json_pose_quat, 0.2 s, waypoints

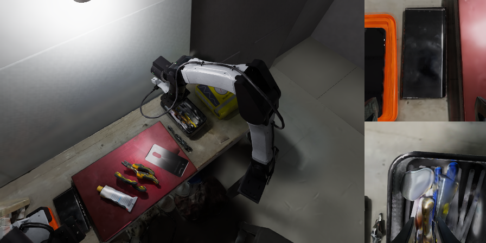R 416 -365 70, 17 -3 -98, -20 -98 -1, 19. L 441 188 119, 47 -19 -86, -38 -92 0, 85. Camera 152 3 759, 25 -41 -88, -86 -52 0
{"right": {"position": [0.416, -0.365, 0.070], "rotation": [0.006, 0.991, -0.102, 0.087], "gripper": 0.019}, "left": {"position": [0.441, 0.188, 0.119], "rotation": [0.051, 0.947, -0.188, 0.256], "gripper": 0.085}}

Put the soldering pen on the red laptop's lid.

{"right": {"position": [0.413, -0.365, 0.051], "rotation": [0.007, 0.992, -0.104, 0.076]}}
